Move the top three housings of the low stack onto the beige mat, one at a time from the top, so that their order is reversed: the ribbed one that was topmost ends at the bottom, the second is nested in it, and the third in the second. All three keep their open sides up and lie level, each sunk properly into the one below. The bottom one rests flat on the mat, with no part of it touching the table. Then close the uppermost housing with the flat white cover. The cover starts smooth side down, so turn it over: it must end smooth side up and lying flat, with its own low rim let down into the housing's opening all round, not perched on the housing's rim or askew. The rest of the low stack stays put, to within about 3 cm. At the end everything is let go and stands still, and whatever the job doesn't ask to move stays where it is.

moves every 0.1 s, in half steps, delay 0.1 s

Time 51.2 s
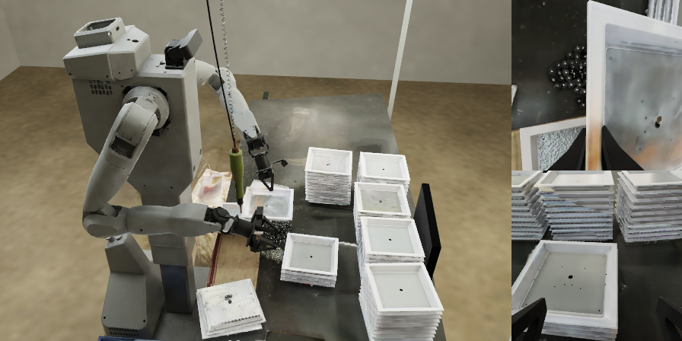C534 R519784559593535491490501401089e361775579 L514798651529584455492455411012e454727771

L435498533498496500490
L433496532e449470534
L431504532e449472530
L429510530
L433522530498498500490
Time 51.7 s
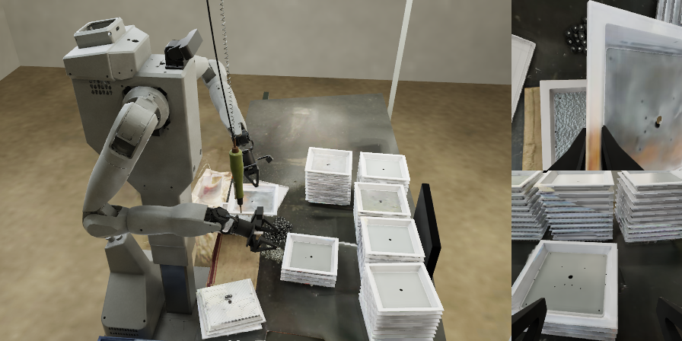C534 R519784559593535491490501401089e361775579 L498799659530584455494455411012e444720778

L441530527
L456540521
L469542512
L483538506498498500490
L494522501
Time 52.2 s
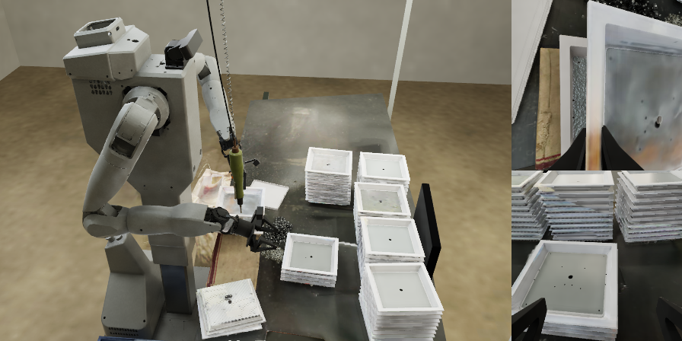C534 R519784559593535491490501401089e361775579 L487809665530585456495456410012e438717781

L502514496
L501514492
L501518494
L501516492
L499514494
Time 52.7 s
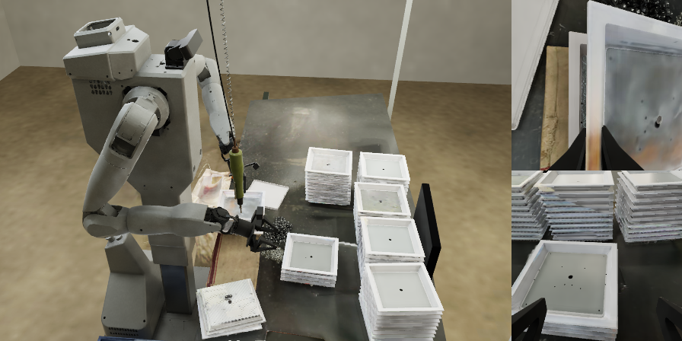C534 R519784559593535491490501401089e361775579 L487813665531585456495456410012e438719780

L501510492
L501510492
L501512494
L501506494
L501500494
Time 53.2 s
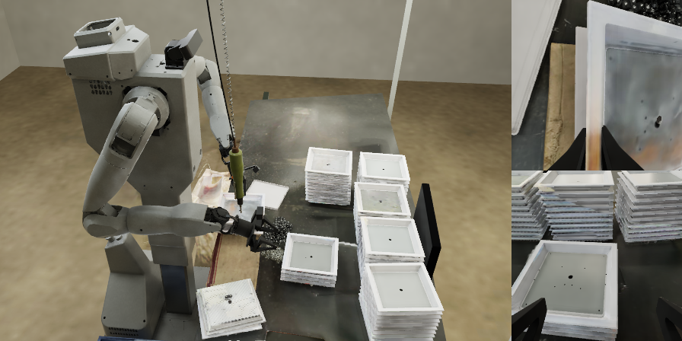C534 R519784559593535491490501401089e361775579 L487817665531585457495456410012e438721780

L501496492
L501494492
L501496494
L501496494
L501496494
L502498496
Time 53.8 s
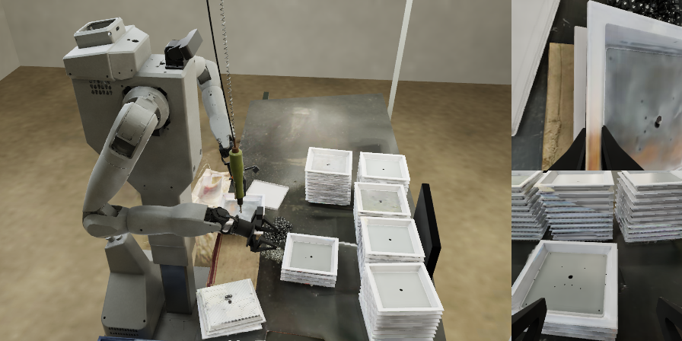C534 R519784559593535491490501401089e361775579 L487817665531584456495455411012e438721779

hold
hold
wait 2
L500512498
L498522498
L498522498498500502490
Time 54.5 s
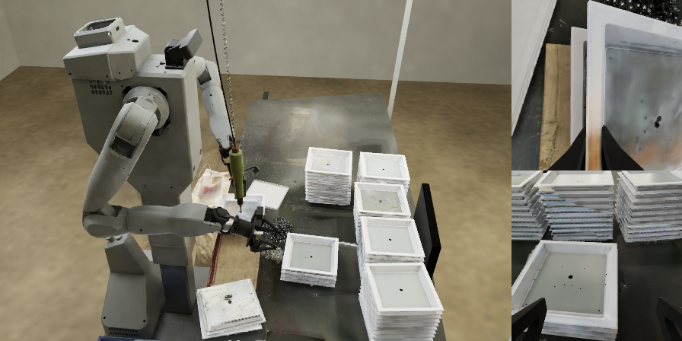C534 R519784559593535491490501401089e361775579 L488817664531584455495454411012e438722779

L496522500
L498520502
L498520500
L500512498
L500514502
